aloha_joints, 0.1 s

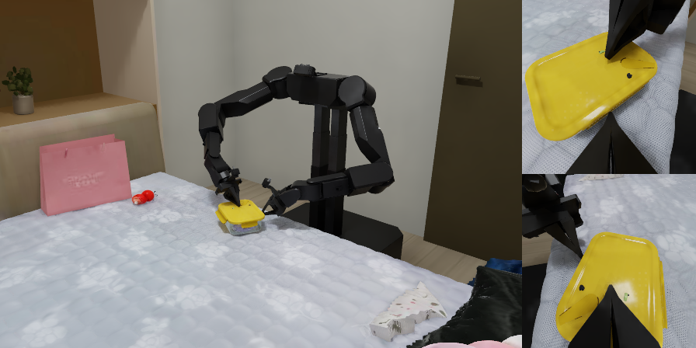R joints -65 26 99 -67 -60 28 6, 492 -3 71, 15 79 -60, 98 -19 0, 0. L joints 28 -32 -46 84 39 -29 -33, 445 87 44, 36 -68 -64, -88 -47 1, 0. Camera 1700 1211 818, -70 -63 -34, -67 74 0
[0.480, -0.561, -0.795, 1.467, 0.681, -0.507, -0.584, 0.00, -1.142, 0.448, 1.733, -1.173, -1.048, 0.493, 0.111, 0.00]

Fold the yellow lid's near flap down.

[0.488, -0.567, -0.793, 1.455, 0.681, -0.506, -0.590, 0.00, -1.140, 0.452, 1.738, -1.172, -1.052, 0.488, 0.125, 0.00]
